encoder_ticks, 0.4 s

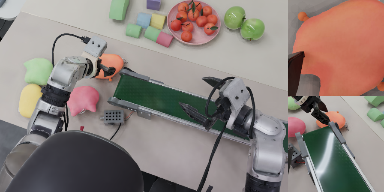R joints -31 -48 -3 -11 38 40 64, 301 -96 216, 30 90 -33, 93 -35 -9, 84. L joints -39 29 1 10 -14 72 -17, 373 197 44, 57 -13 -81, -19 -98 2, 73. Camera 73 -52 733, 33 12 -94, 34 -94 0
1692,1506,2011,1919,2482,2507,2781,84,1608,2373,2063,2163,1893,2866,1858,73

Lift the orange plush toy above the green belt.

1692,1506,2011,1919,2482,2507,2781,84,1582,2191,2242,2128,1956,2951,2104,72
